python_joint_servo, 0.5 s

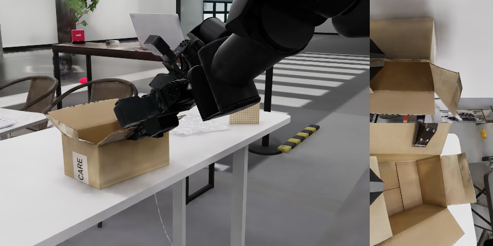R joints -39 0 67 -63 -19 28 22, 423 208 124, 18 73 -66, 97 -25 0, 0. L joints 28 48 -19 -112 130 -26 6, 358 315 119, 82 -8 -56, 56 -5 83, 4. Camera -291 961 373, 59 -77 -25, -79 -61 0
right.servo_j([-0.682, 0.001, 1.171, -1.107, -0.327, 0.489, 0.380])
right.gripper.move(0.000)
left.servo_j([0.497, 0.832, -0.325, -1.963, 2.260, -0.446, 0.110])
left.gripper.move(0.004)

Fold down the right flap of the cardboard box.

right.servo_j([-0.680, 0.001, 1.173, -1.107, -0.328, 0.495, 0.376])
left.servo_j([0.519, 0.859, -0.292, -1.954, 2.299, -0.418, 0.092])
left.gripper.move(0.025)
